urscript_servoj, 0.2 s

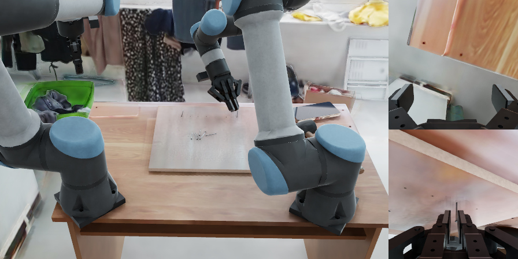R joints -219 -53 89 -77 -100 -11, 408 -82 49, -65 -40 -65, 54 -84 -2, 10. L joints -139 -106 125 -109 -90 65, 367 404 211, 0 -1 -100, -94 -33 0, 85. Camera -791 -2 837, 80 3 -60, 4 -100 0
servoj([-3.8169, -0.9209, 1.5486, -1.3517, -1.7504, -0.1925]) # right
rq_move(226) # right
servoj([-2.4346, -1.8472, 2.1771, -1.9019, -1.5777, 1.1265]) # left
rq_move(1) # left

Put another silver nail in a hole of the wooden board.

servoj([-3.8341, -0.9776, 1.5445, -1.3427, -1.6067, -0.7044]) # right
rq_move(0) # left
